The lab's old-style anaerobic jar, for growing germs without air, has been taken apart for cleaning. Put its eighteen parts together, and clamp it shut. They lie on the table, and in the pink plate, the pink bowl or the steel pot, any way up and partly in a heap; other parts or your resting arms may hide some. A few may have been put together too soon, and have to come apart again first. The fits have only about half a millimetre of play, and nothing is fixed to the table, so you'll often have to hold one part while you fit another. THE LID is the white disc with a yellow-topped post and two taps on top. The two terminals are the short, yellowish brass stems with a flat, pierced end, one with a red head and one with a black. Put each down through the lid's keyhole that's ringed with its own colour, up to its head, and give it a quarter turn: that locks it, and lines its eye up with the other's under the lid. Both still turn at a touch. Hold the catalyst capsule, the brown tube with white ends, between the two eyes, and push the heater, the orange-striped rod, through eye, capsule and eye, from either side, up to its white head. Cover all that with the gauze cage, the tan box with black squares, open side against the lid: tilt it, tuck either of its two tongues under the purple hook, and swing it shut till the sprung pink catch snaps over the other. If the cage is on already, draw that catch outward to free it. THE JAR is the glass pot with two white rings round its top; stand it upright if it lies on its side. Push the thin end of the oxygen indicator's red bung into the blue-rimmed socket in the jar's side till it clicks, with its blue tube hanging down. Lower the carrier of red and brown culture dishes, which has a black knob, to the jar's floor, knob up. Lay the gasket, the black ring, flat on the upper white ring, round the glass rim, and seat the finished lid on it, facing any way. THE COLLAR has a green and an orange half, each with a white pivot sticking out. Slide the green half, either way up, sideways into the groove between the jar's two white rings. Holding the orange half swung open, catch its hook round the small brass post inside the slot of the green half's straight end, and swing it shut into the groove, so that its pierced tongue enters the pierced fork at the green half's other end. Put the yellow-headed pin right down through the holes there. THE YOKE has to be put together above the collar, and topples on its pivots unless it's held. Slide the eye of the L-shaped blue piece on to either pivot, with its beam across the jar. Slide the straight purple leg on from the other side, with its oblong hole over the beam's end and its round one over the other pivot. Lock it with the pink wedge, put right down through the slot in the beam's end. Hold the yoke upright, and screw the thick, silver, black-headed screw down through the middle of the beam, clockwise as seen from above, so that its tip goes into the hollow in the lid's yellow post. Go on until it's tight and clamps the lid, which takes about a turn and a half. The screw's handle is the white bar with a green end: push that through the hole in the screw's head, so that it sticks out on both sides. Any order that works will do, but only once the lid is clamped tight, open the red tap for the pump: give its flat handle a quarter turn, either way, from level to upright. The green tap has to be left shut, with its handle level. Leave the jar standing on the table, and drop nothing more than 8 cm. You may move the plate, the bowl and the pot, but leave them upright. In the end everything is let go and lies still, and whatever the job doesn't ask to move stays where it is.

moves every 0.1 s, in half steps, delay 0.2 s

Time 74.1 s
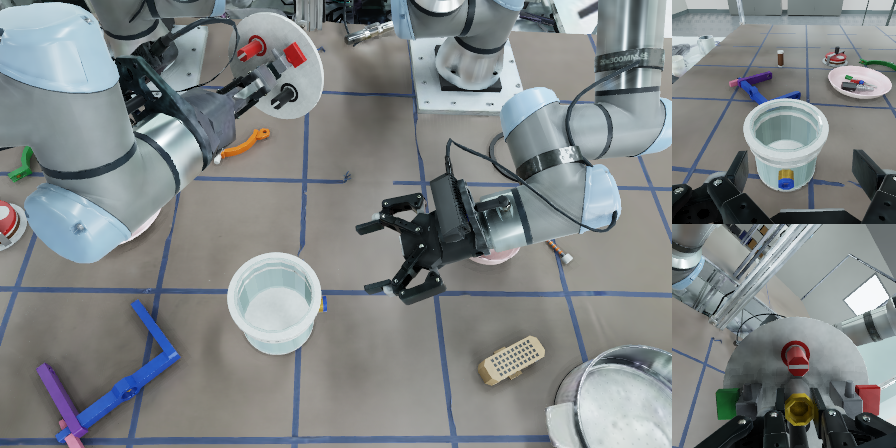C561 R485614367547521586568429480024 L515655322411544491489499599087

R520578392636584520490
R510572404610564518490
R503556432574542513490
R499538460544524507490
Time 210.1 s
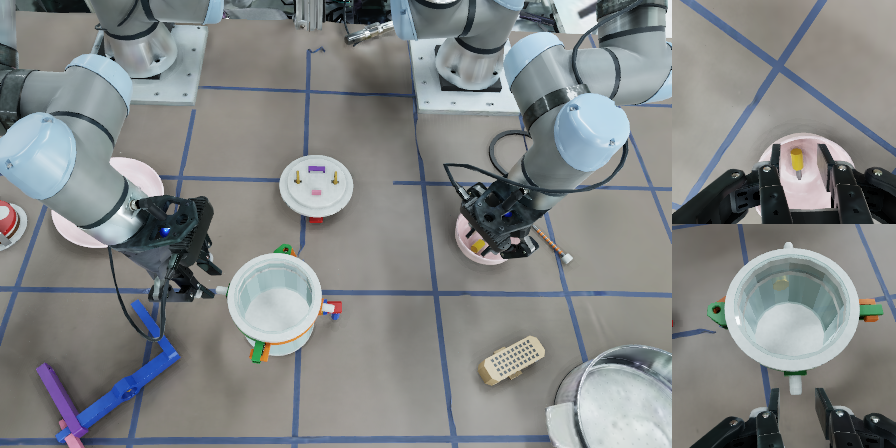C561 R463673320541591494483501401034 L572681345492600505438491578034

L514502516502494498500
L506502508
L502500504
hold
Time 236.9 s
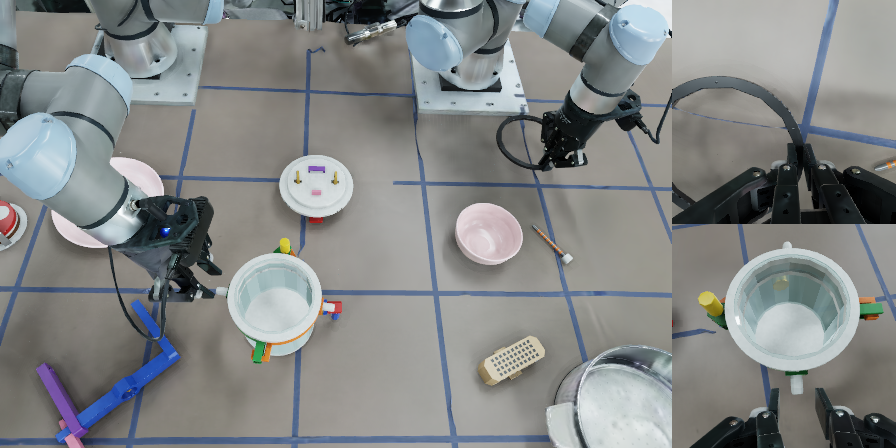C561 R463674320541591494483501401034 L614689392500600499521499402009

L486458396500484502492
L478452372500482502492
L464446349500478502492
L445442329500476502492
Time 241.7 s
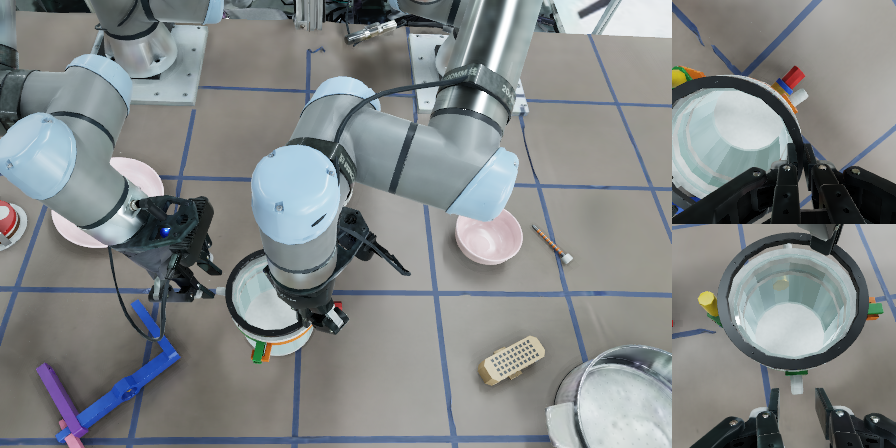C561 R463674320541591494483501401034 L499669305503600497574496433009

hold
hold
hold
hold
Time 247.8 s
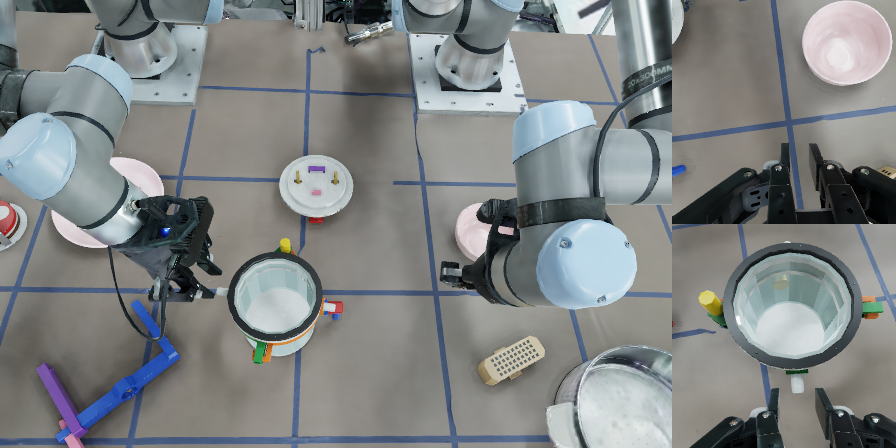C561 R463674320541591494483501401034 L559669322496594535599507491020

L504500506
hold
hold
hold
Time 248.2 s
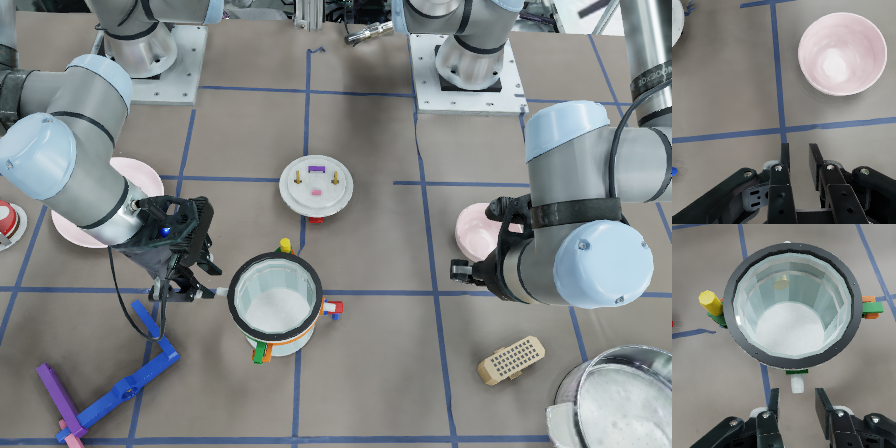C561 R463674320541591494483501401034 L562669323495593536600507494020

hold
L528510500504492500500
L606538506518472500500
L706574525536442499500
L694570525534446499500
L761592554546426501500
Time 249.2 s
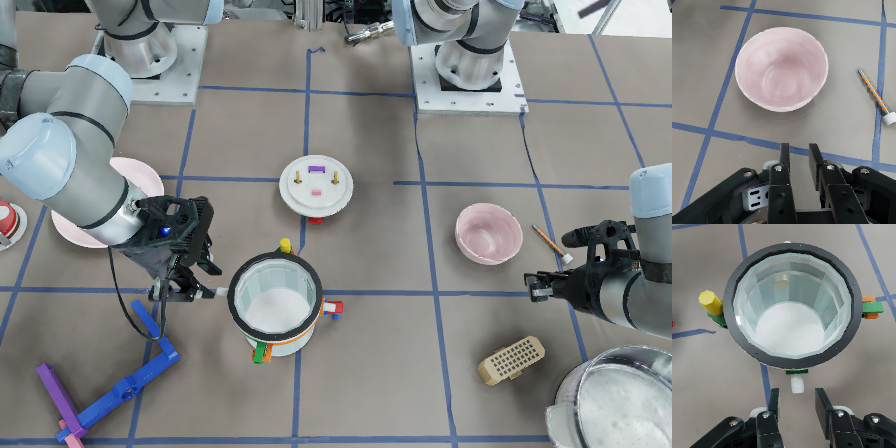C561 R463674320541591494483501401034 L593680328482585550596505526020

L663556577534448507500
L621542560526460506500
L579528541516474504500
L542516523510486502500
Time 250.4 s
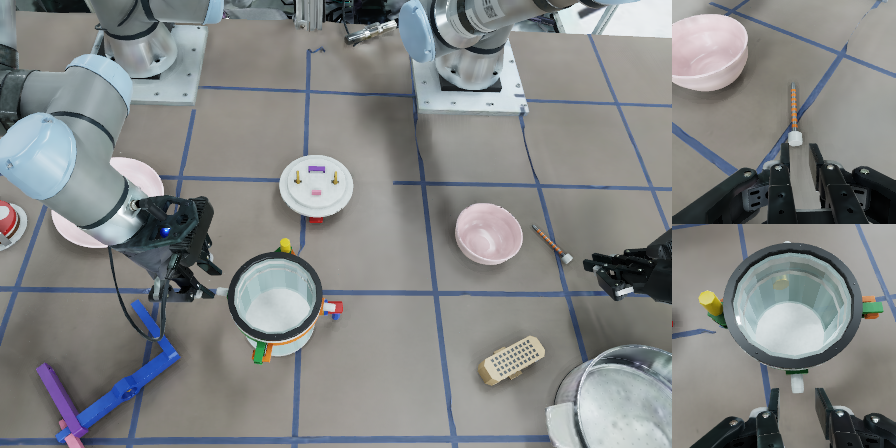C561 R463674320541591494483501401034 L624690341461572557583500556020

hold
L496506504500500498514
L492514508500502500514
L488524516500502500514
L486530520502502500514
L486530522
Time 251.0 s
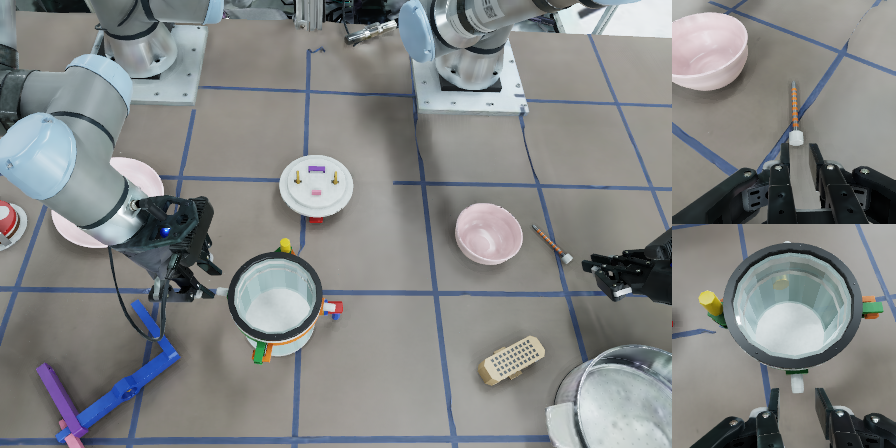C561 R463674320541591494483501401034 L623691341461572557583500556026

L484530524
L484530526
L484530526
L488522520
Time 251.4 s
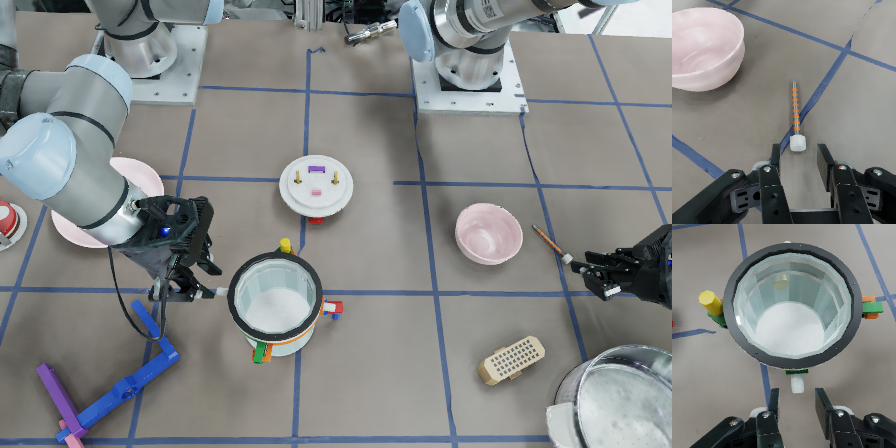C561 R463674320541591494483501401034 L621695344461572558583500555034

L490518518
L492514516
L494510512
L496506508
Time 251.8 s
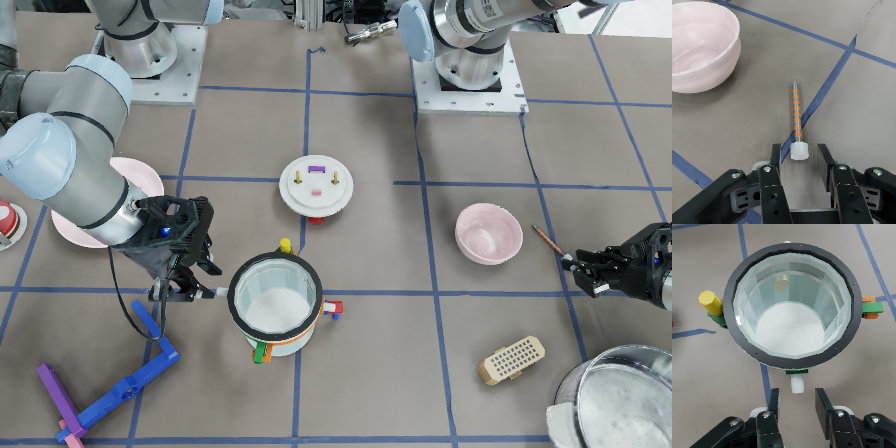C561 R463674320541591494483501401034 L620698346461572558583500555034

L498502504500502498466
L500500502500502498466
L500498502500500500466
hold
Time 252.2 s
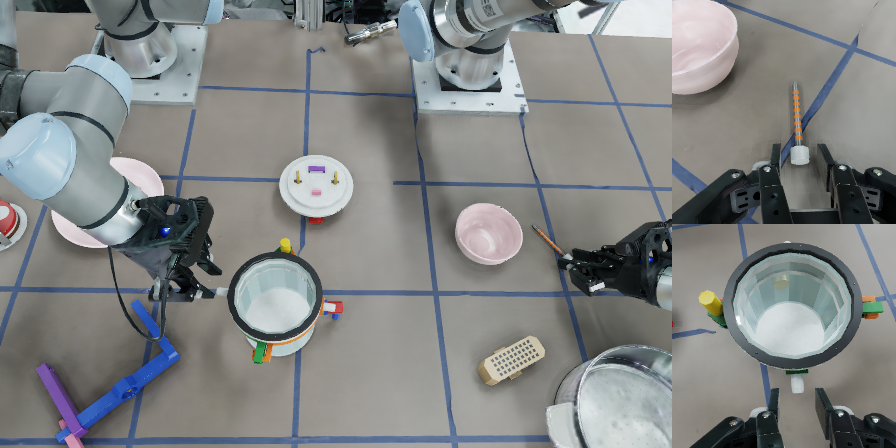C561 R463674320541591494483501401034 L619700347462572558583500555034

L500498500500500500481
L500498500500500500485
L500488500500500500485
L500478500500500500485
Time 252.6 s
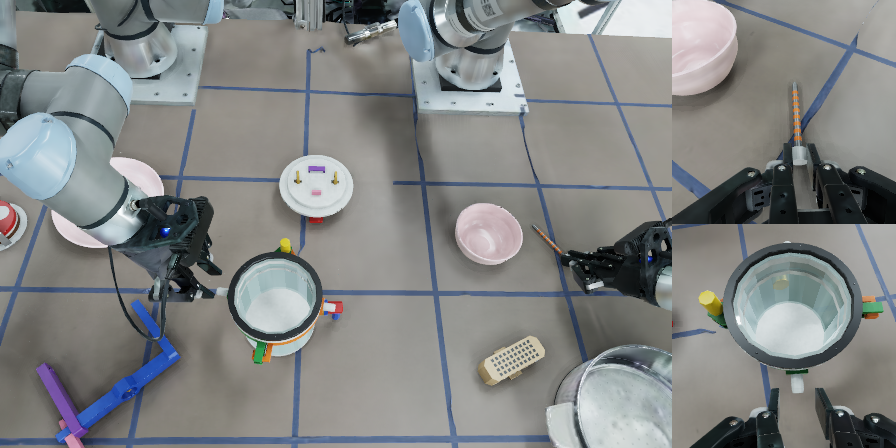C561 R463674320541591494483501401034 L619699348462572558584500555015

L502468500
L502460498
L502464498
L502462498
L502462498
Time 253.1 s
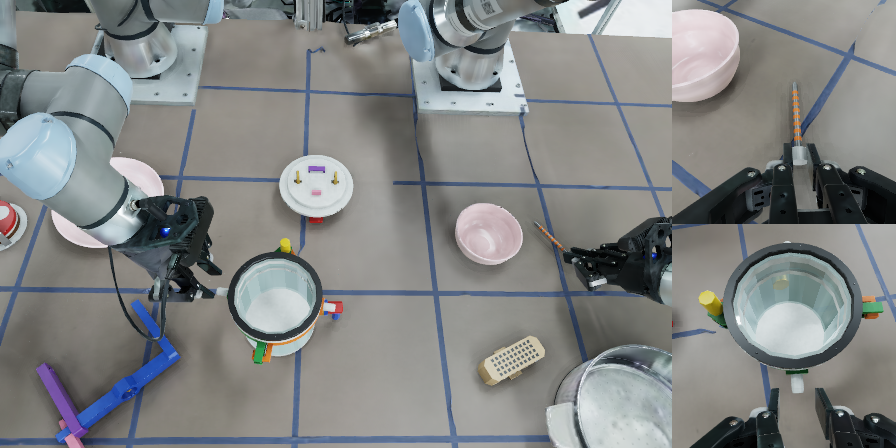C561 R463674320541591494483501401034 L619696348462572558584500555015

L502470498
L502478498
L500488500
L500494500
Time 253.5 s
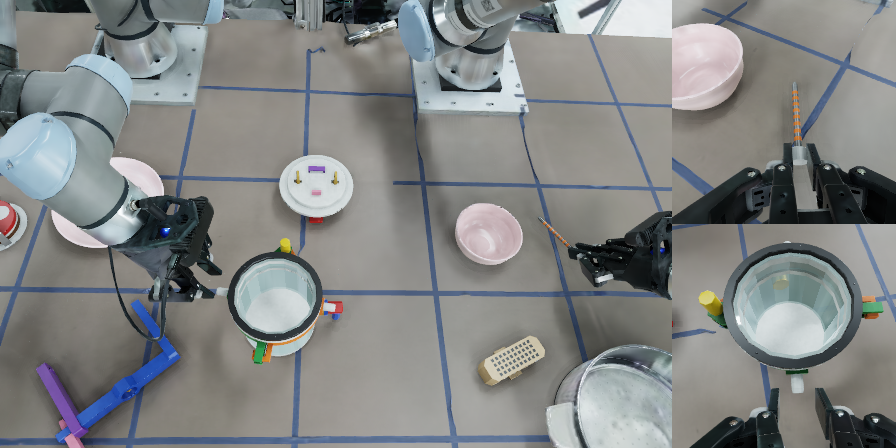C561 R463674320541591494483501401034 L619692348462572558584500555015

hold
hold
hold
hold
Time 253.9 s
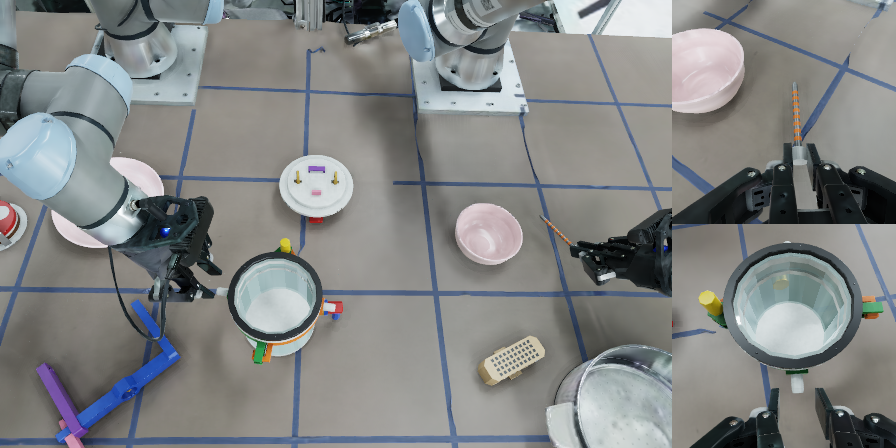C561 R463674320541591494483501401034 L619690348462572558584500555015

hold
R480502498500506502500
R426504495506524506500
R344508496512548512500
R250512506520578520500
R278510510518570518500
R218512533524590522500
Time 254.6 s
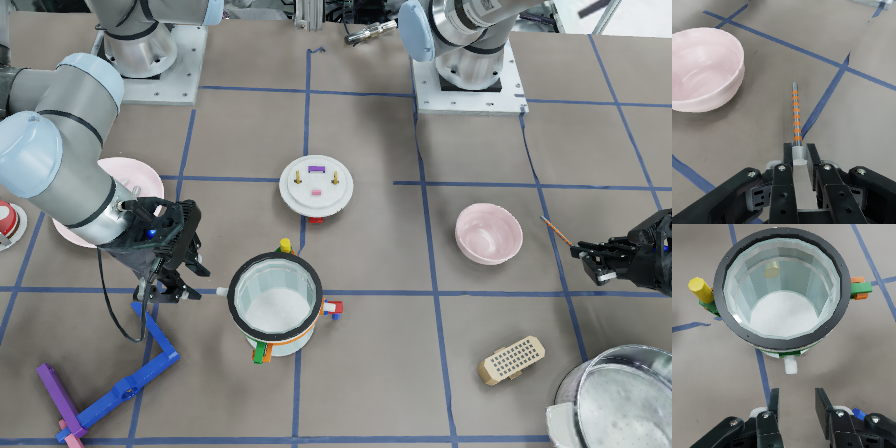C561 R456674319539592492475502403034 L619691348462572558584500555015

R288508531518570516500
R231510562524592520500
R295508553518570516500
R241508590524592520500
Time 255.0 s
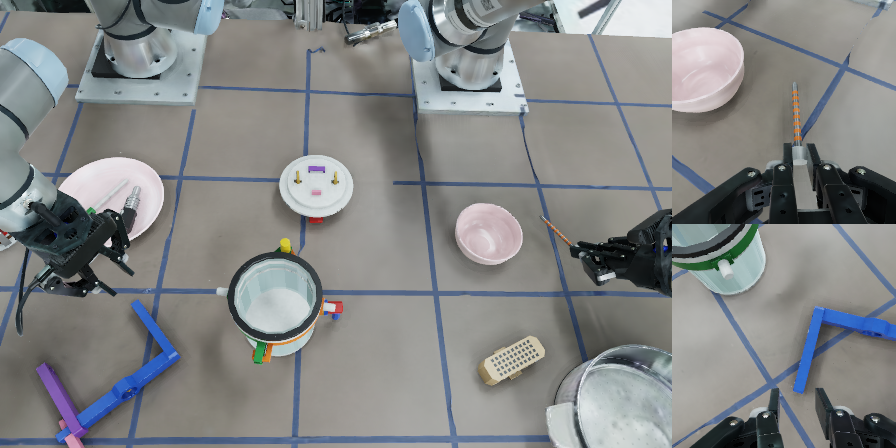C561 R425675321528595490444507417034 L619691348462572558584500555015

R301506575518572516500
R260506612524592520500
R319504591518570516500
R294504623522586518500
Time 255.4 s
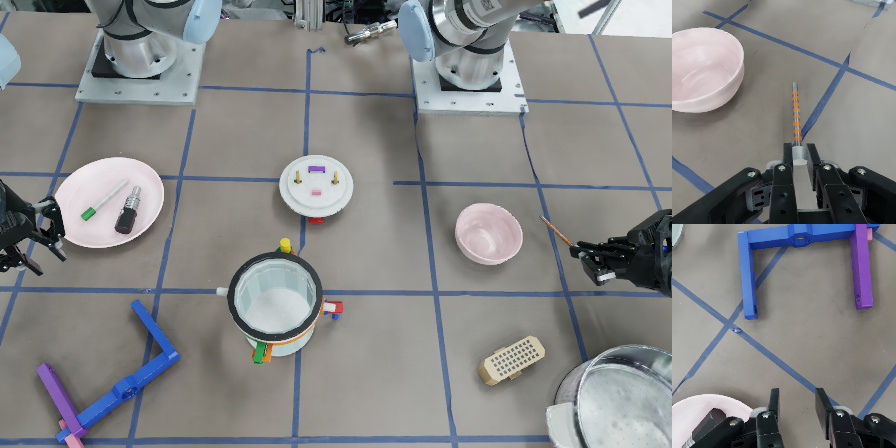C561 R398676329517598490420508441034 L619691348462572558584500555015

R292504643522590518500
R334504621518574514500
R350502622516570514500
R388502600514554512500
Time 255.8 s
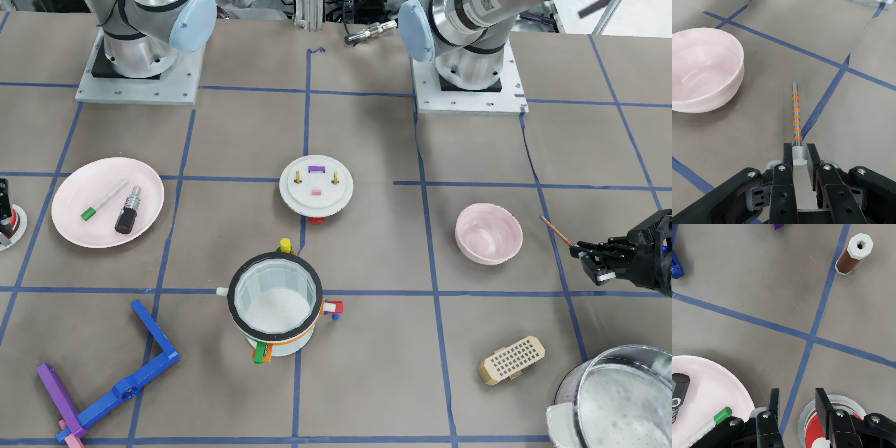C561 R373677343507600495404506473034 L619691348462572558584500555015

R423502571510538508500
R453500547506524506500
R476500526504514502500
R488500514502506502500
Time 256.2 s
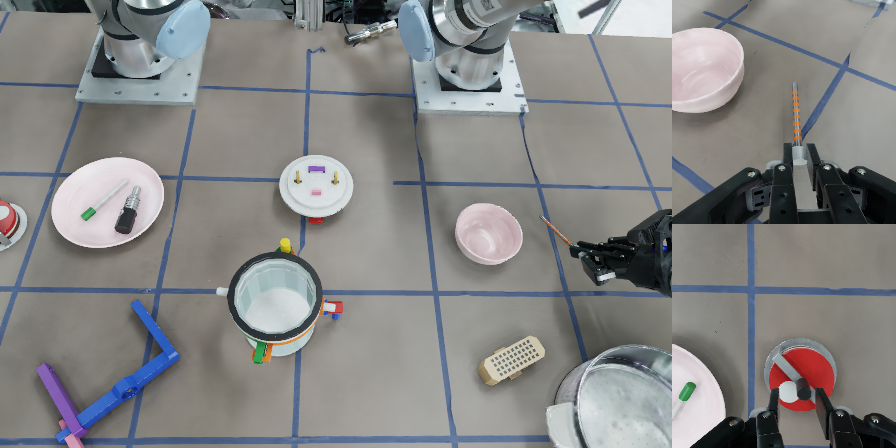C561 R358677355502600500400502497034 L619691348462572558584500555015

R494500506
R498500504
hold
hold
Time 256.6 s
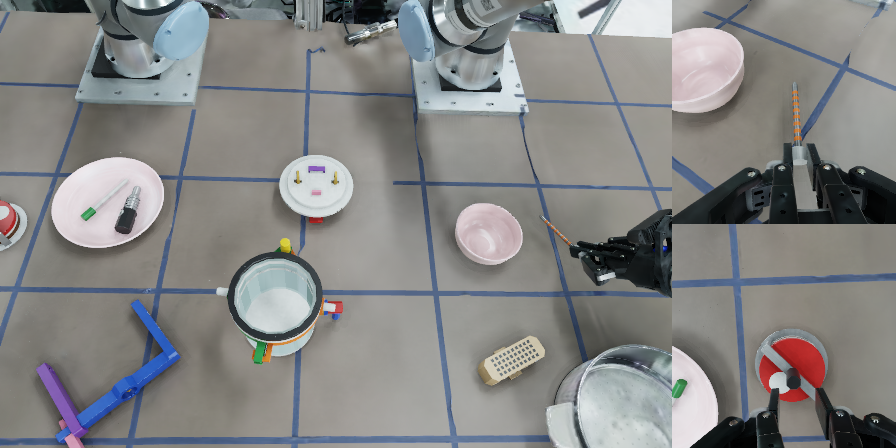C561 R356677357501600501400501501034 L619691348462572558584500555015

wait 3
R500508498
R502516498
R502526498
R502538500
R502532500
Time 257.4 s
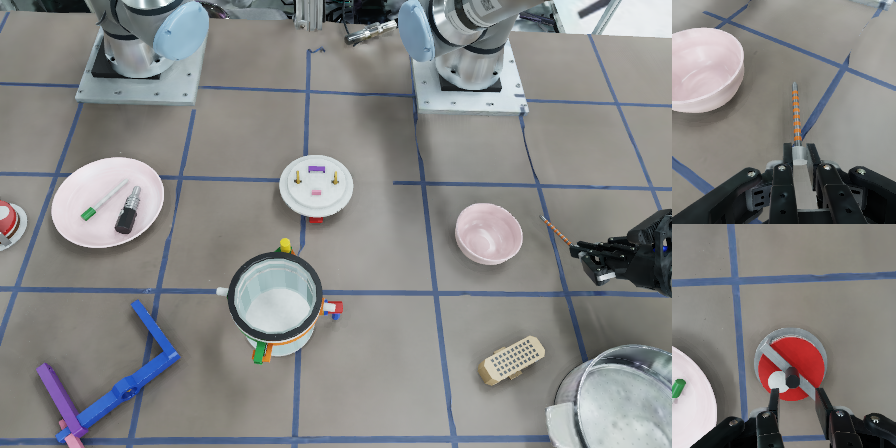C561 R356678357500600501400500501034 L619691348462572558584500555015

R502536500
R502538500
R502538500
R502538500
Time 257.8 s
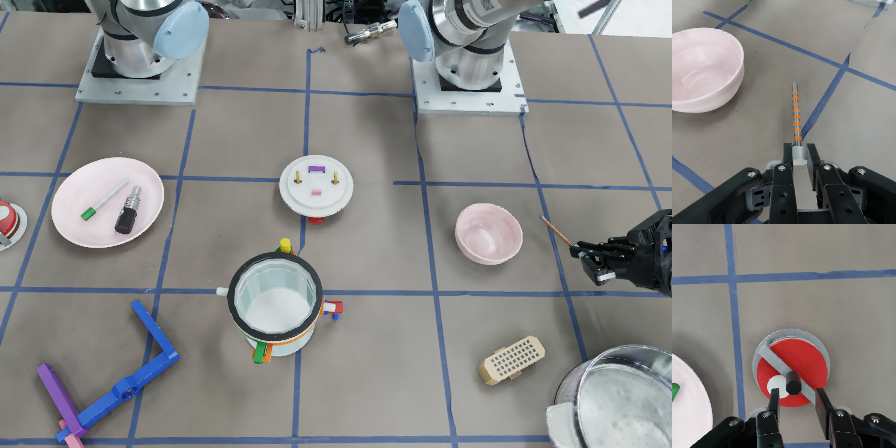C561 R356681358500600501400500501034 L619691348462572558584500555015

R502538500
R502534500
R502530498
R502526498
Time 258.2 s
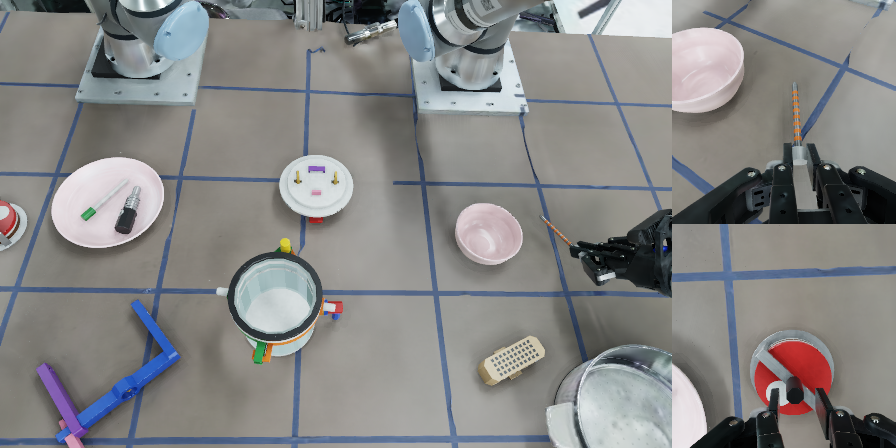C561 R356686358500600501400500501034 L619691348462572558584500555015

R502518498
R502512500
R502508500498500500466
R502504500498500500466
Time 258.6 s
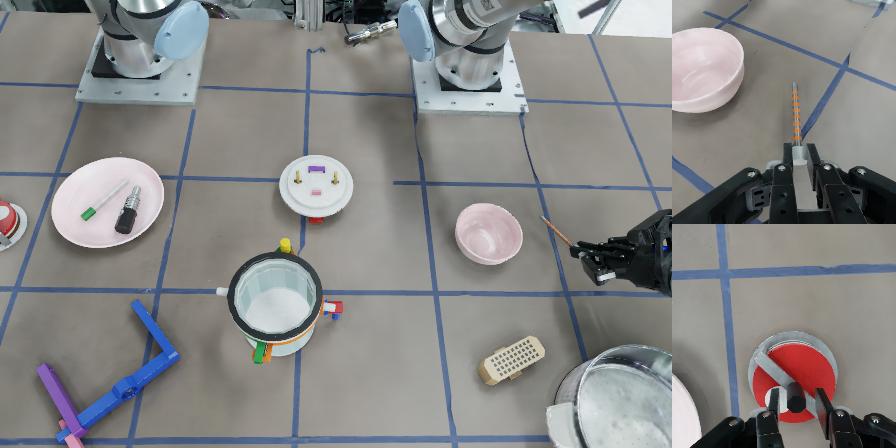C561 R356689357500600501400500501034 L619691348462572558584500555015

R502502500498500500466
R500502500
R500500500500500500474
R498500500500500500483
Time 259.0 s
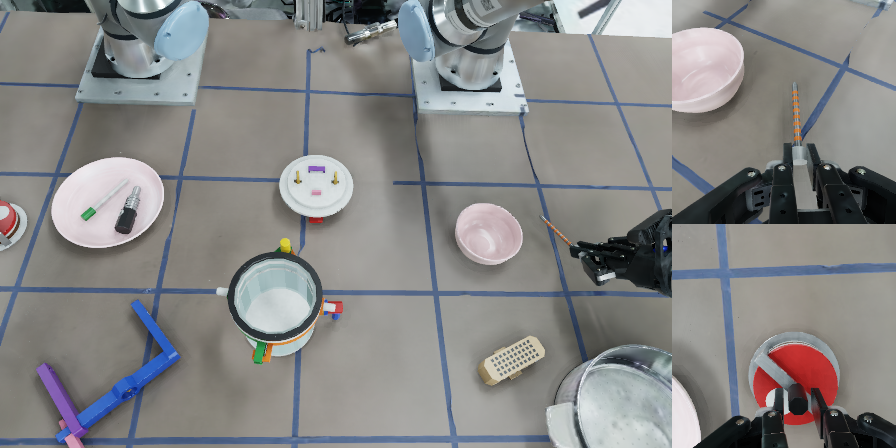C561 R356689358500600500400500501022 L619691348462572558584500555015

R498488500500500500483
R498476500500500500483
R500470500
R498460498
R498456498
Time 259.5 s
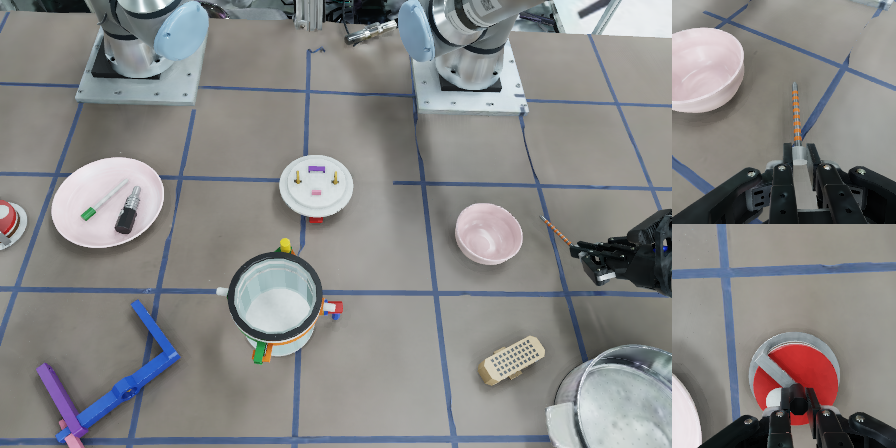C561 R356689358501600500400501501017 L619691348462572558584500555015

R498458498
R498468498
R500478498
R500486498
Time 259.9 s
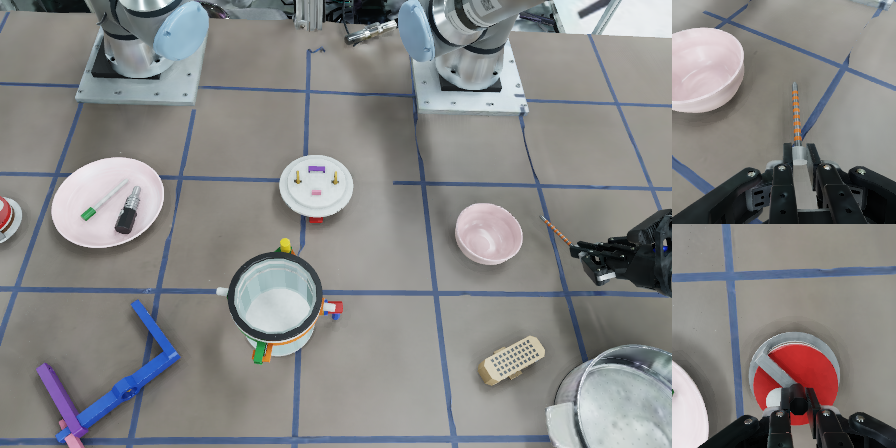C561 R356684358501600500400501501017 L619691348462572558584500555015

R500492498
R500494498
R500496498
R500496498
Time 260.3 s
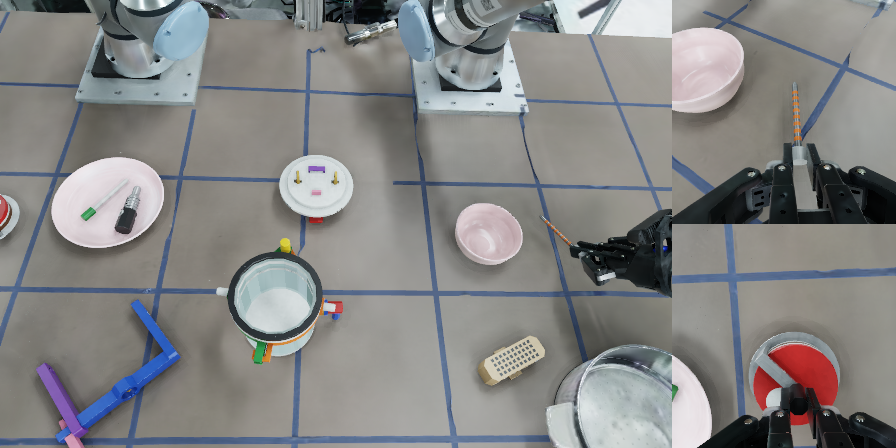C561 R356682358501600500400501501017 L619691348462572558584500555015

hold
hold
hold
hold
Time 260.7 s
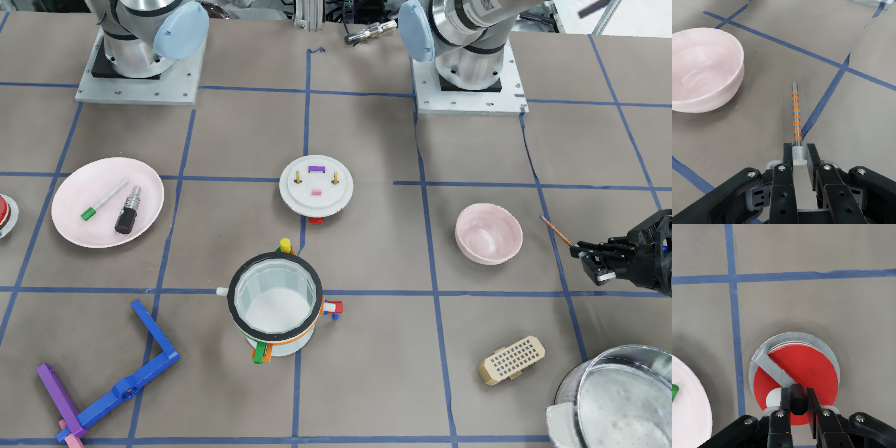C561 R356682358501600500400501501017 L619691348462572558584500555015

hold
R512498492500492500490
R544486469500470500490
R595468438500438500490
R657446411502402500490
R716428395502370500490
R687440415502390500490
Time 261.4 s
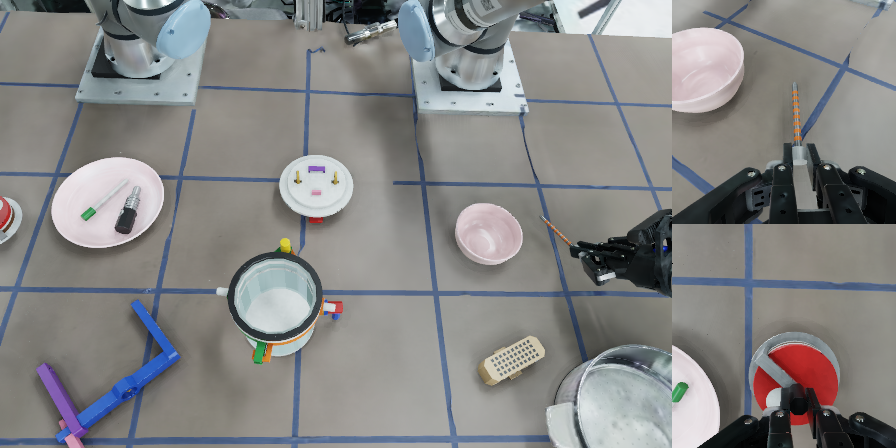C561 R361680354500600500401500490017 L619691348462572558584500555015

R721430420500376500490
R741424432500368500490
R695440451500394500490
R707434463500390500490
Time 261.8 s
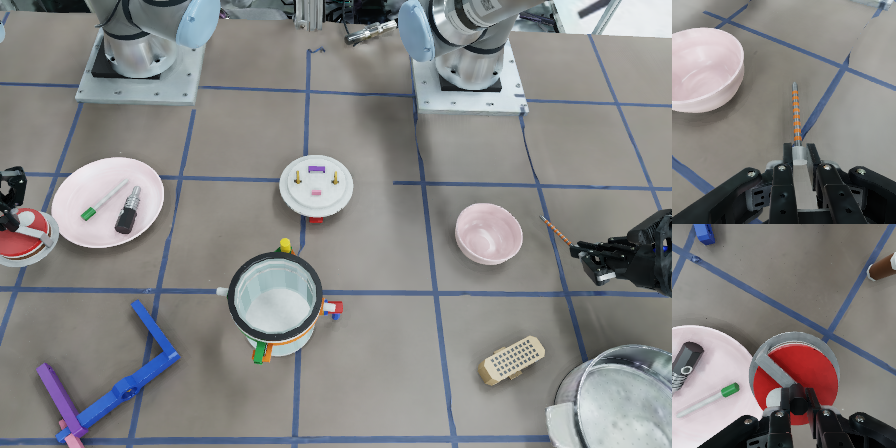C561 R385672343500600501417500444017 L619691348462572558584500555015

R692440477500400500490
R664448487500416500490
R618464494500440500490
R572478499500464500490
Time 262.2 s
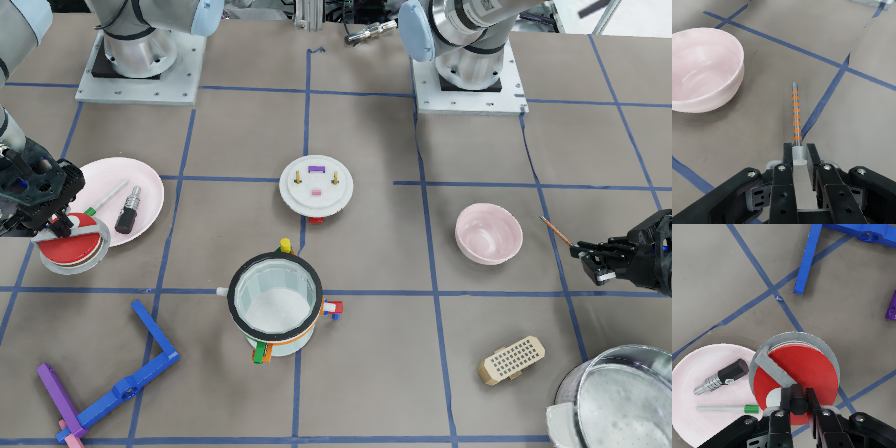C561 R410664337500600500451500413017 L619691348462572558584500555015

R538488499500480500490
R518494500500490500490
R508498500
hold
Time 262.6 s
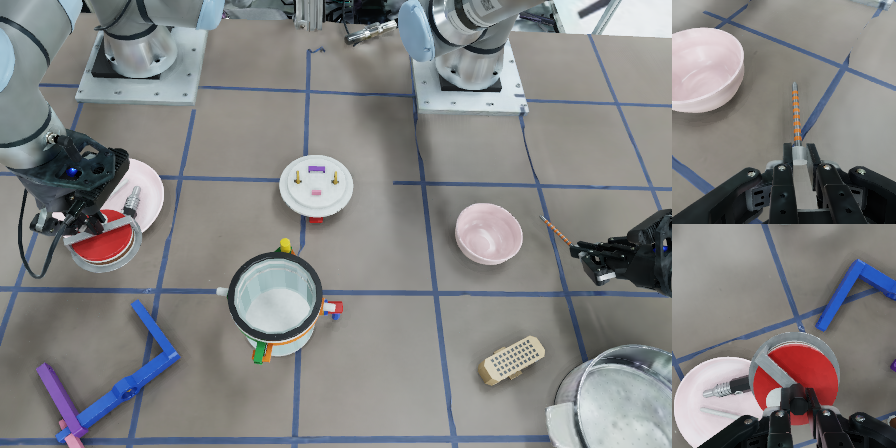C561 R421661337500600500469500405017 L619691348462572558584500555015

hold
hold
hold
R506500494500496500490
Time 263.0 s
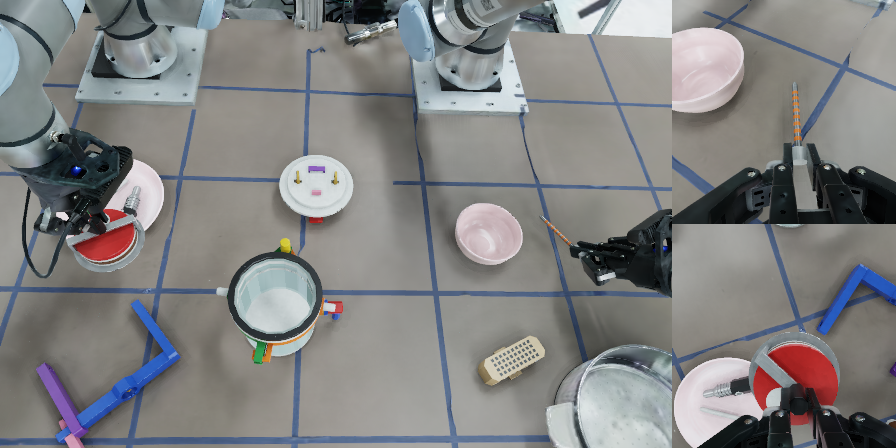C561 R422660337500600500471500404017 L619691348462572558584500555015

R524496482500482500490
R555490461500462500490
R593486441502438500490
R635482424502414500490
R673482413500394500490
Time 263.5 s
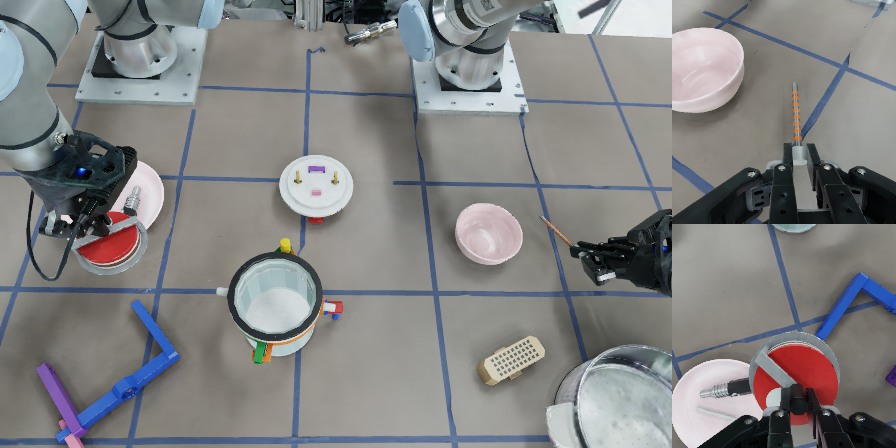C561 R424660335500600500478500403017 L619691348462572558584500555015

R705482413500380500490
R729486418500370500490
R743490430500368500490
R743494446500372502490
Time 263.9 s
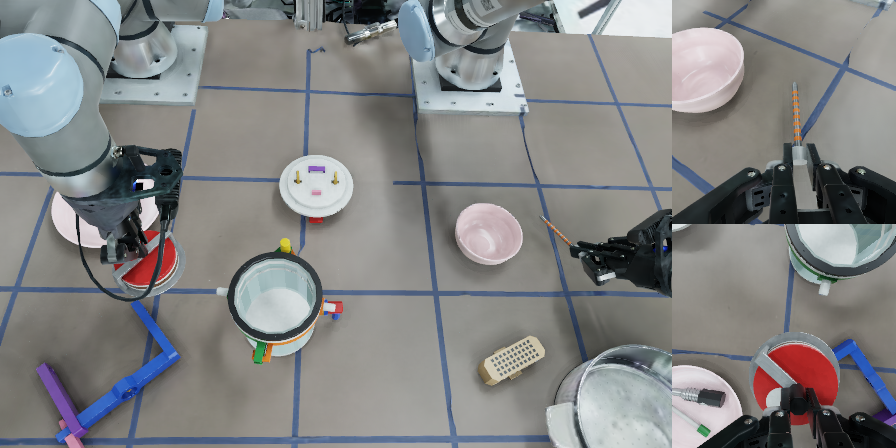C561 R443657325499600500518500402017 L619691348462572558584500555015

R729498462500384502490
R698502477500402502490
R650504488500426500490
R600504494500452500490
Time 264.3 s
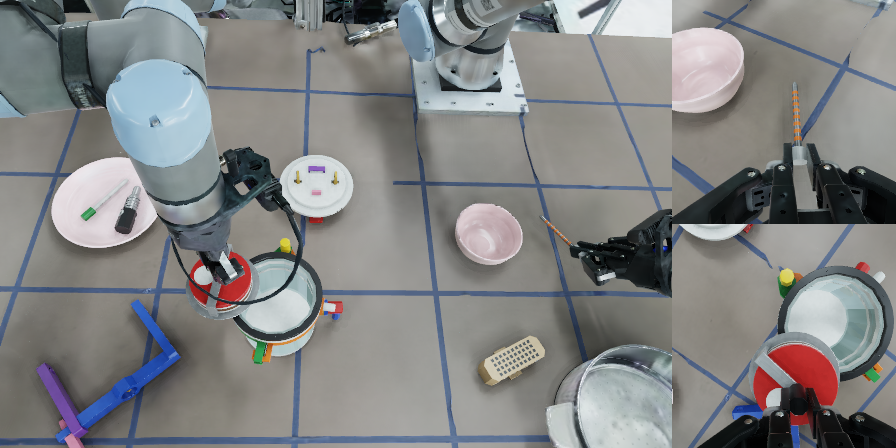C561 R471656317499600500565500424017 L619691348462572558584500555015

R558504497500472500490
R530504500502486500490
R514502500502494500490
R506502500
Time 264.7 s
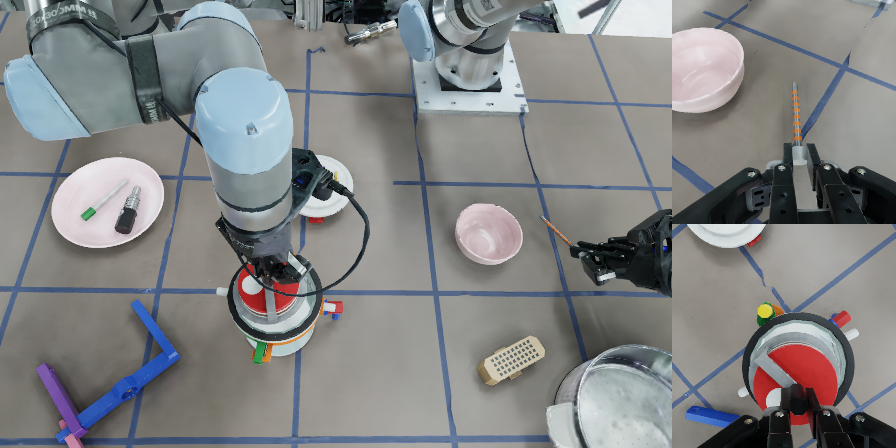C561 R486656316499600499582500443017 L619691348462572558584500555015

hold
hold
hold
hold
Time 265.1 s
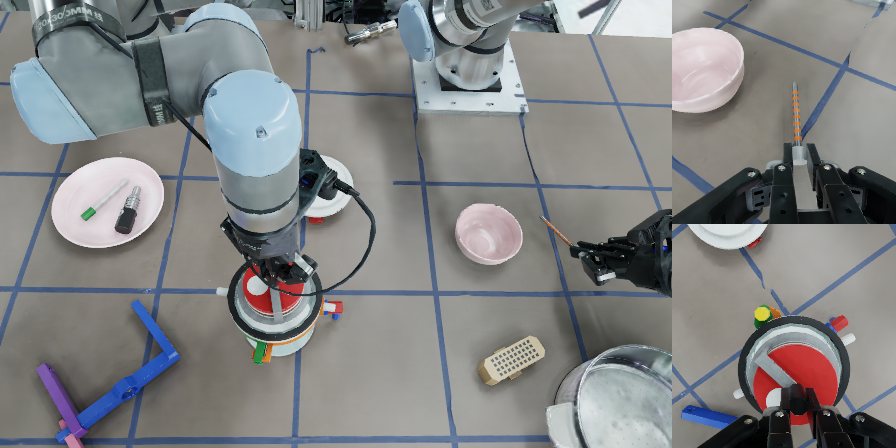C561 R487656316499600500583501444017 L619691348462572558584500555015

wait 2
R500504500
R500508500
R500514500
R500520500
R500524500502500500490
R500528500
R500532500
